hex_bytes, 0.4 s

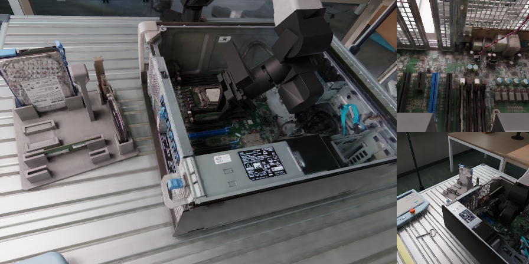R 134 433 371, -67 73 -14, -28 -8 96, 17. Camera 476, 15 80 58, 98 -18 0

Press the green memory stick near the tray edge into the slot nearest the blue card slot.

8F47E16FF8A87E0894C8E
